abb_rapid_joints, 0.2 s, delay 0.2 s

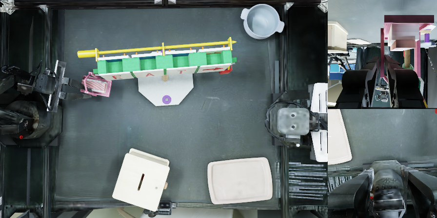R joints 2 -43 22 0 96 3, -5 -295 308, 0 23 -97, 100 -1 0, 37. L joints 72 -25 73 102 -67 -45, 83 239 130, -17 -89 -42, 98 -19 0, 6. Camera 4 -9 862, 4 1 -100, 0 -100 -1
T_ROB_R: MoveAbsJ [1.7,-42.9,22.0,-0.1,96.0,3.3], vmax, fine, tool0;
T_ROB_R: g_MoveTo 37.0;
T_ROB_L: MoveAbsJ [71.5,-25.1,73.0,101.5,-66.6,-45.1], vmax, fine, tool0;
T_ROB_L: g_MoveTo 5.8;

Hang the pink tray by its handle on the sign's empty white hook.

T_ROB_R: g_MoveTo 37.6;
T_ROB_L: MoveAbsJ [73.0,-24.7,71.9,100.1,-65.4,-47.1], vmax, fine, tool0;
T_ROB_L: g_MoveTo 0.0;
